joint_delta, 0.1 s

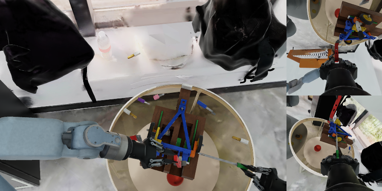R joints -131 -8 76 101 26 27 -32, 432 -243 185, 30 73 -62, 85 9 51, 13. L joints -72 -23 111 -137 93 -11 -8, 334 -6 323, 27 -81 -52, 94 33 -4, 19. Camera 129 17 1232, 37 15 -92, 39 -92 0

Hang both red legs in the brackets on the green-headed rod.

R485527489543452499540487 L496440482505484473496481
